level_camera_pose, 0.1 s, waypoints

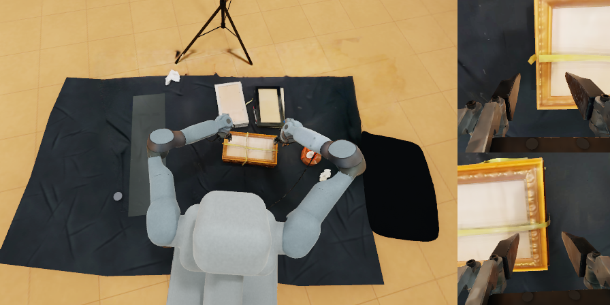R 350 1245 461, 0 100 7, 99 1 -13, 52. L -8 1254 492, 1 100 6, 99 0 -11, 52. Camera 1450, 2 95 31, 100 -2 0
R587811365500600507599501487052 L498814373501600506599500489052

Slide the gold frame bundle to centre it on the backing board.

R586813362500600505599501487053 L499814372501600505599499488053
